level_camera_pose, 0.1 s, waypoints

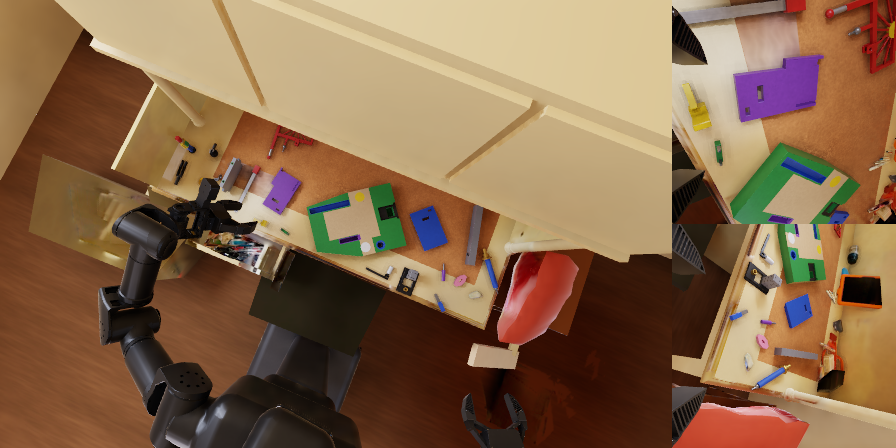R 395 906 -327, 0 57 82, 100 2 -2, 94. L -264 1040 149, 65 74 17, 63 -41 -66, 90. Camera 1126, 0 99 12, 100 0 0
R599727168500557582600502498094 L434760287565574517563459434090

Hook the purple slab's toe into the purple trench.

L436760289565574517563459434090
